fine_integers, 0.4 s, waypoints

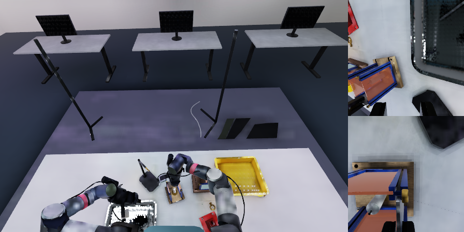R 400 30 140, -5 16 -99, 95 31 0, 3. L 240 244 210, 1 -57 -82, 0 82 -57, 29. Camera -84 -27 1337, 69 3 -73, 1 -100 -3
40036,2954,13985,-17585,-24306,-1509,296,23950,24400,21014,22,29905,-9428,2921

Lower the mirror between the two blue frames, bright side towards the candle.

40119,2946,13620,-17623,-24302,-1548,0,23963,24407,21011,34,29905,-9410,2952
